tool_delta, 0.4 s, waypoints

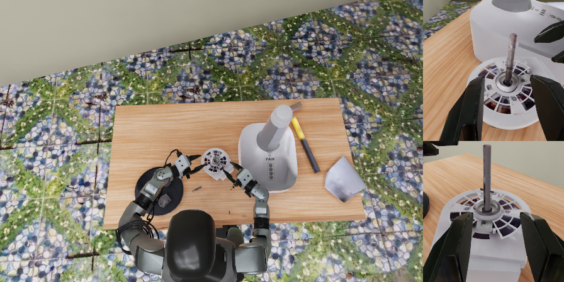R 56 1028 256, -71 14 69, 69 0 72, 37. L -55 996 273, 86 27 43, 45 -1 -89, 36. Camera 1169, -1 94 34, 100 1 0

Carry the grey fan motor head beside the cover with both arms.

R495489566499501501501 L503512568500501500501
